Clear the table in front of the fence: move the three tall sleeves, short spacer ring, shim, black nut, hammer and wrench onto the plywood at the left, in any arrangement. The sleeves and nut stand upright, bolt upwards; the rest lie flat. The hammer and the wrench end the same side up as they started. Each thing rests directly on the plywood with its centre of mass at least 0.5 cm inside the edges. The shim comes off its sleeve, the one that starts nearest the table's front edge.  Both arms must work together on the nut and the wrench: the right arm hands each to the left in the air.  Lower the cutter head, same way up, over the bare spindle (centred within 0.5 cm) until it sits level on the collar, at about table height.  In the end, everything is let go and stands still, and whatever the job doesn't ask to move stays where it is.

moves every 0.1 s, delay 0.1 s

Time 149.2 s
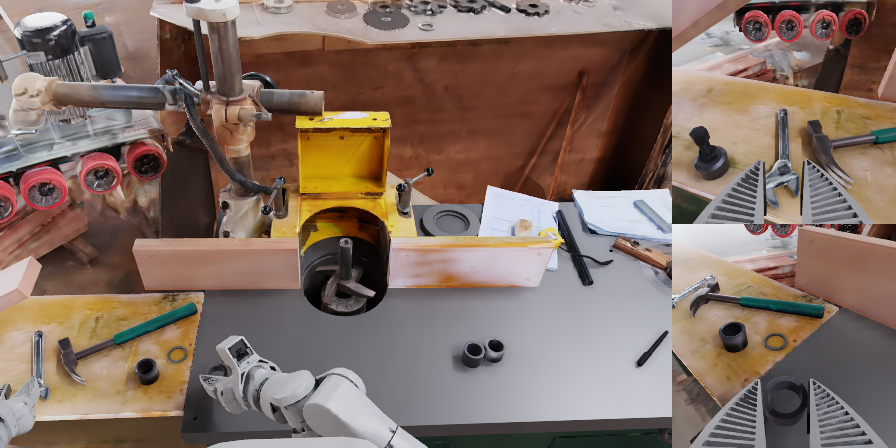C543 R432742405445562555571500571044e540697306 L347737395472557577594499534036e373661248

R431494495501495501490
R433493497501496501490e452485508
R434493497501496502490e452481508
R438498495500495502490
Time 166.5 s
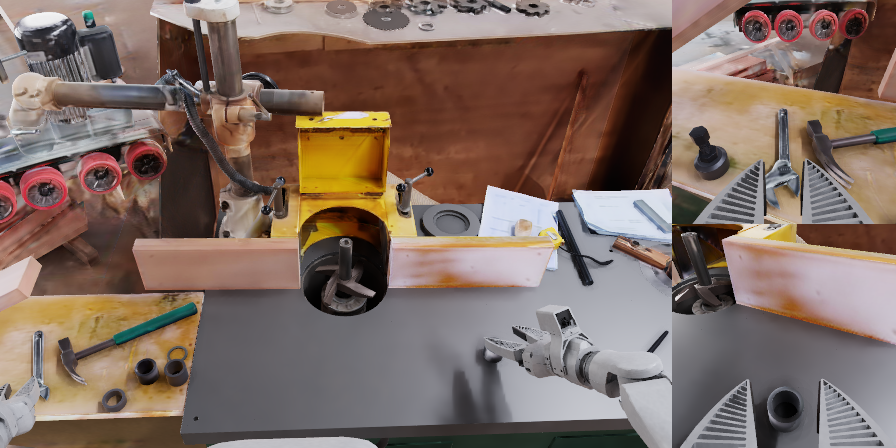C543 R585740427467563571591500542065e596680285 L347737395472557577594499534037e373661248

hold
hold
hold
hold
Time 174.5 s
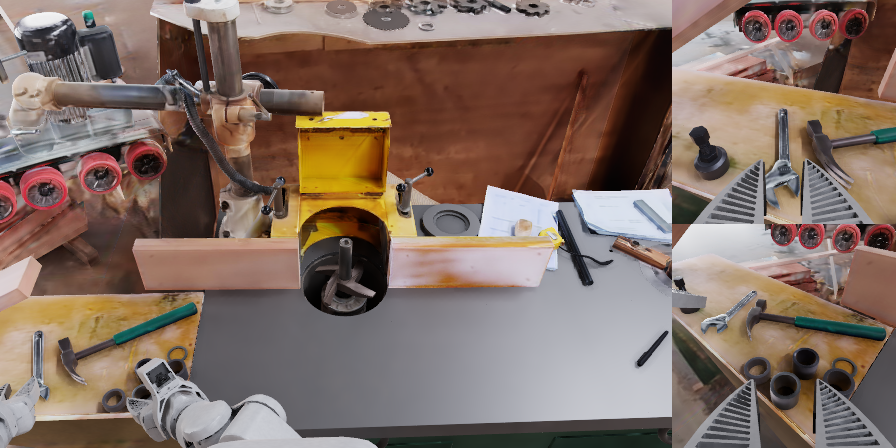C543 R409734389445561556571499570057e520695296 L347737395472557577594499534037e373661248

R516498484
R511500489
R507501495
R504502498
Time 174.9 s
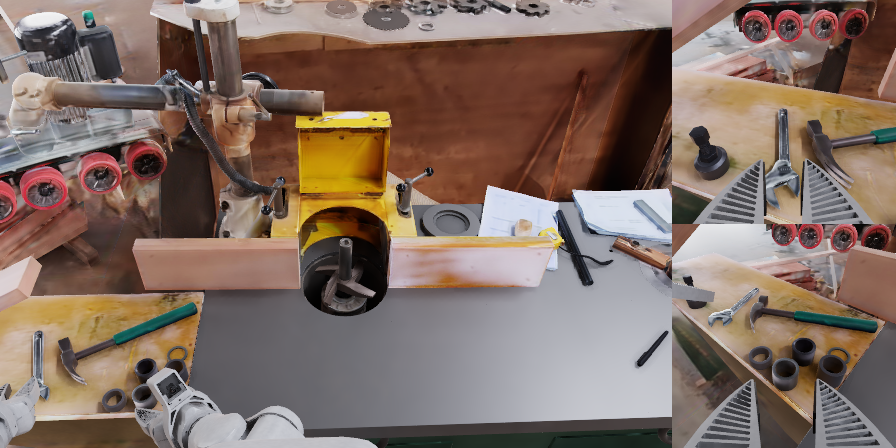C543 R413733384445561556571499570057e524697292 L347737395472557577594499534037e373661248

R503502499
R503502500
R502502500
hold
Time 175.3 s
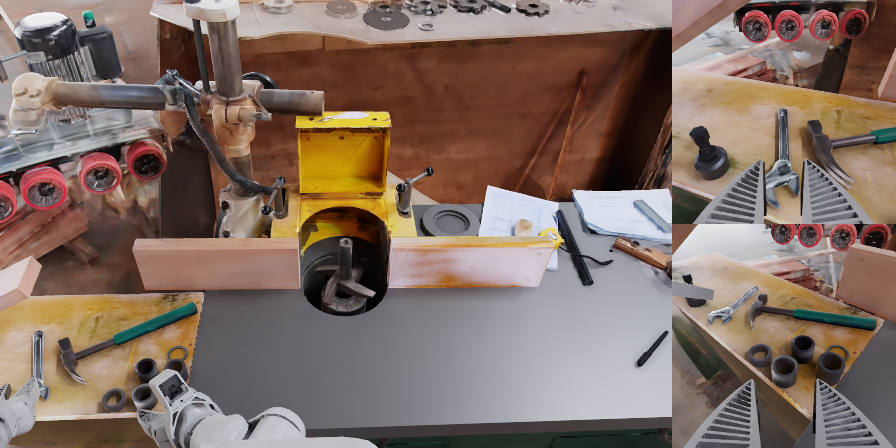C543 R414734384445562556571499570057e524697292 L347737395472557577594499534037e373661248

hold
hold
hold
hold
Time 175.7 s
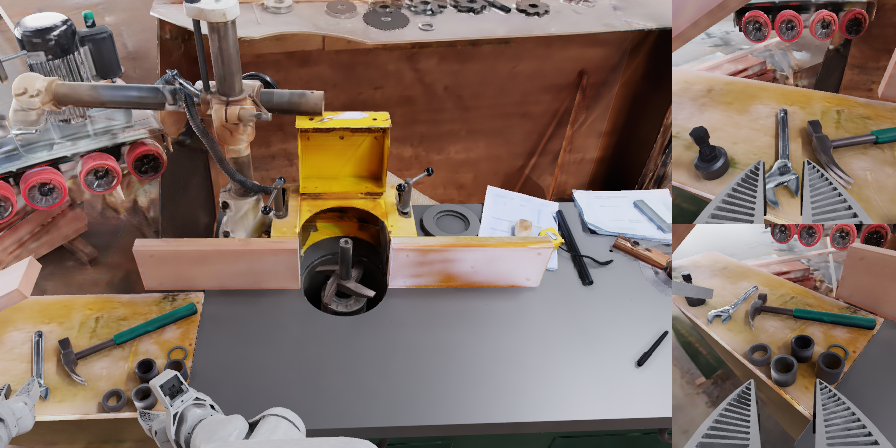C543 R414734384445562556571499570057e524697292 L347737395472557577594499534037e373661248

hold
hold
hold
hold
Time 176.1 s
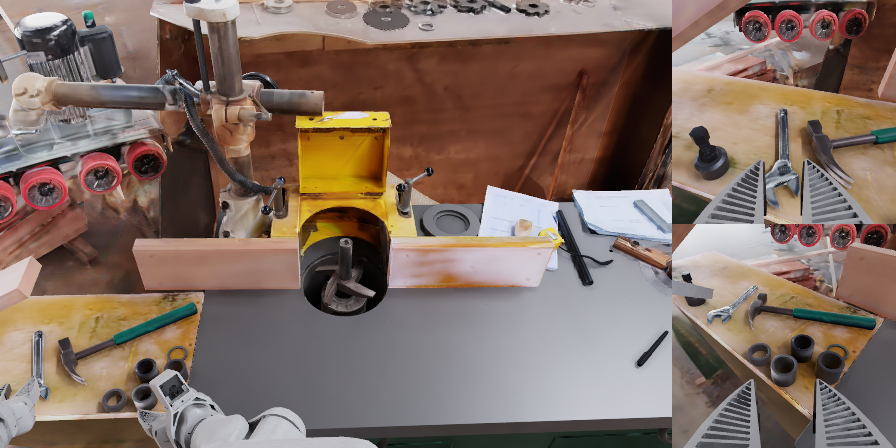C543 R414734384445562556571499570057e524697292 L347737395472557577594499534037e373661248

hold
hold
hold
hold
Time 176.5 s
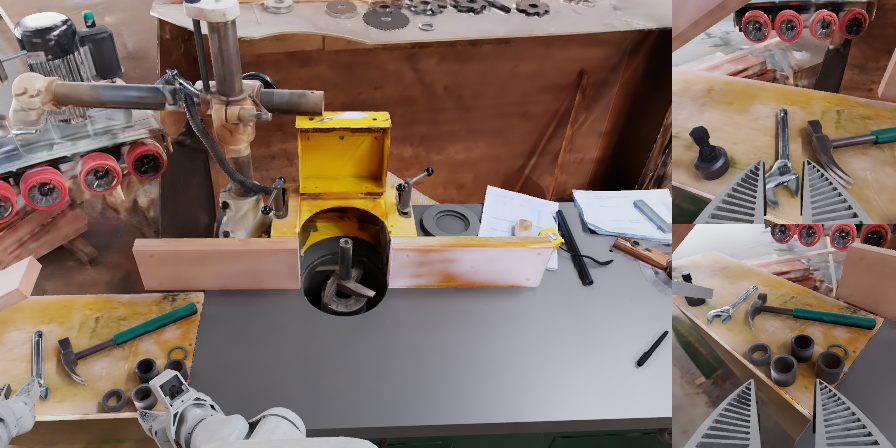C543 R414734384445562556571499570057e524697292 L347737395472557577594499534037e373661248

done
